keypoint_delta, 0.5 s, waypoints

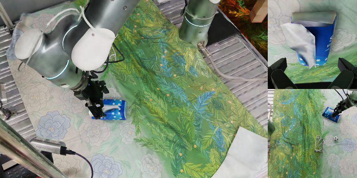R -80 939 418, 44 90 -2, 6 0 100, 93. Camera 1002, 3 89 46, 100 -3 0

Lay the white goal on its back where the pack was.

R492477501498501504498502495
